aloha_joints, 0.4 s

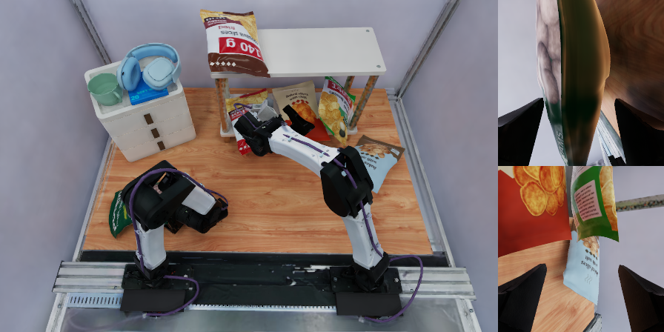R joints 43 124 104 -53 69 6, 415 -130 180, 71 -61 -34, -3 -51 86, 83. L joints -42 108 35 -49 -71 -27, 194 337 55, 48 83 -29, -24 -19 -95, 82. Camera -166 13 953, 51 2 -86, 2 -100 -2
[-0.728, 1.884, 0.608, -0.847, -1.233, -0.475, 0.98, 0.757, 2.157, 1.809, -0.930, 1.212, 0.110, 0.99]

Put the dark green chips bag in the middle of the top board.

[-0.730, 1.876, 0.609, -0.847, -1.224, -0.470, 1.00, 0.763, 2.131, 1.791, -0.938, 1.200, 0.110, 0.99]
